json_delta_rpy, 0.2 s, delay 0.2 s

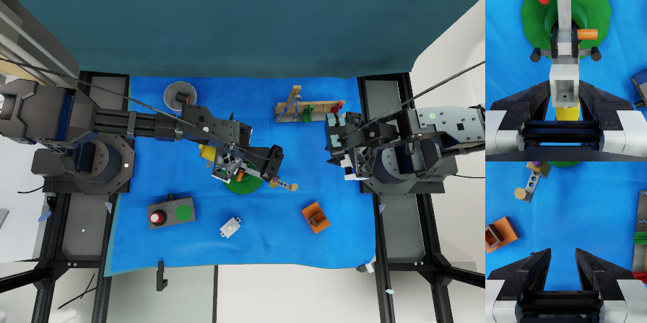R -13 -211 202, -1 34 -94, 100 5 0, 28. L -8 39 136, 1 1 -100, -92 40 0, 29. Camera -167 21 772, 23 -2 -97, 0 -100 2

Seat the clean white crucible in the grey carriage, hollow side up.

{"left": {"position": {"x": 0.6, "y": 1.0, "z": -7.7}, "rotation": {"roll": -0.3, "pitch": 0.0, "yaw": 0.4}, "grip": 0.30}}
